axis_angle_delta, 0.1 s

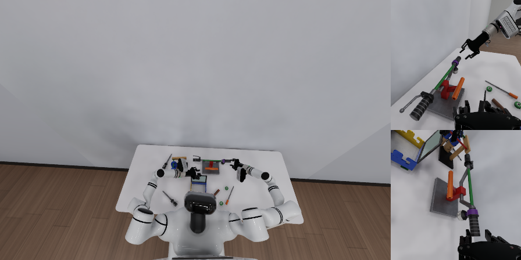R 458 -287 167, 64 46 -61, 71 -3 71, 35. L 374 -22 170, 23 -81 -54, -96 -27 0, 36. Camera -102 11 1281, 63 -1 -78, -1 -100 0

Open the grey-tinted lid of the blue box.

right position: 0.0 0.0 0.0; gripper: 3.6
left position: 1.7 -0.5 -0.5; rotation: -0.29 0.82 0.49 9.0; gripper: 3.5
